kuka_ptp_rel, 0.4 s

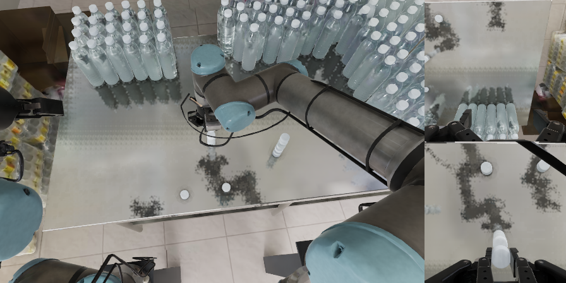R joints 110 -79 107 -118 -90 20, 448 1 132, 0 0 -100, 0 100 0, 28. L joints 73 -126 112 -102 -82 -15, 373 363 413, 47 0 -88, 1 100 0, 87. Camera 55 27 866, 42 -3 -91, -11 -99 -2

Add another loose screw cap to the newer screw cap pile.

R: PTP_REL {A1 -0.02, A2 0.09, A3 0.10, A4 -0.19, A5 0.00, A6 -0.02}
R: GRIP(15.1)
